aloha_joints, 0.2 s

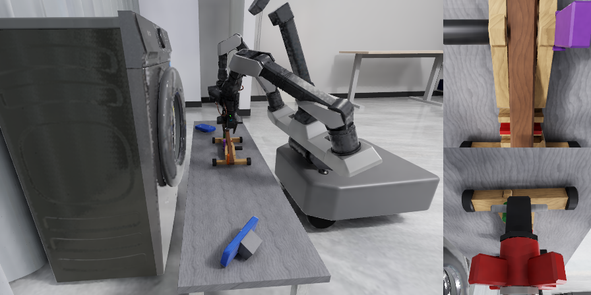R joints -12 107 -38 8 60 78, 258 -245 464, 8 82 -56, -100 9 0, 19. L joints -54 137 -97 18 0 -132, 270 -95 397, -3 -42 -91, 100 -9 0, 34. Camera 451 1023 770, -12 -92 -37, -99 13 -1
[-0.942, 2.387, -1.698, 0.310, 0.003, -2.312, 0.39, -0.205, 1.859, -0.669, 0.143, 1.047, 1.367, 0.22]

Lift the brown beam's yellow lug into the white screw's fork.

[-0.941, 2.409, -1.719, 0.309, 0.003, -2.312, 0.40, -0.205, 1.859, -0.669, 0.143, 1.047, 1.367, 0.00]
